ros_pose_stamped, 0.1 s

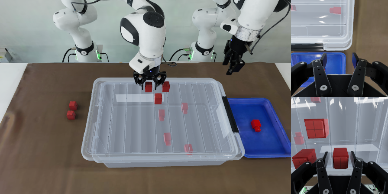R 502 3 200, 0 0 -100, -3 -100 0, 56. L 482 335 304, 0 0 -100, -100 0 0, 56. Camera 1062 -44 886, -59 4 -80, 2 100 3
right_pose: {position: {x: 0.5017, y: 0.0034, z: 0.2001}, orientation: {x: 1.000, y: -0.015, z: -0.002, w: 0.001}}
right_gripper: {position: 0.0561}
left_pose: {position: {x: 0.4823, y: 0.3353, z: 0.3043}, orientation: {x: -0.706, y: 0.708, z: 0.001, w: 0.001}}
left_gripper: {position: 0.0565}

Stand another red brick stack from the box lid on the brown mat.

right_pose: {position: {x: 0.5007, y: 0.0002, z: 0.1975}, orientation: {x: 1.000, y: -0.016, z: -0.001, w: 0.000}}
right_gripper: {position: 0.0559}
left_pose: {position: {x: 0.4822, y: 0.3352, z: 0.3043}, orientation: {x: -0.706, y: 0.708, z: 0.001, w: 0.001}}
left_gripper: {position: 0.0563}
